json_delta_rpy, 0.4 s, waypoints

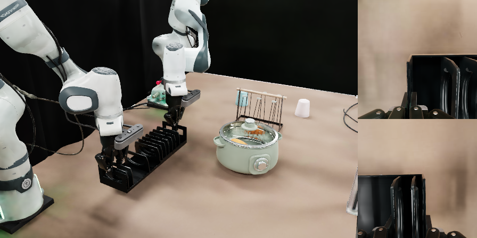R 237 -325 122, 1 0 -100, -8 -100 0, 41. L 266 52 125, 1 0 -100, -7 -100 0, 4. Camera 873 -1074 761, -42 80 -42, 89 46 0

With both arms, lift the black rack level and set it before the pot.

{"right": {"position": {"x": 9.9, "y": 156.2, "z": 21.0}, "rotation": {"roll": -0.2, "pitch": 0.4, "yaw": 2.4}, "grip": 0.01}, "left": {"position": {"x": -8.6, "y": 158.3, "z": 20.9}, "rotation": {"roll": -0.1, "pitch": 0.3, "yaw": 2.4}, "grip": 0.00}}
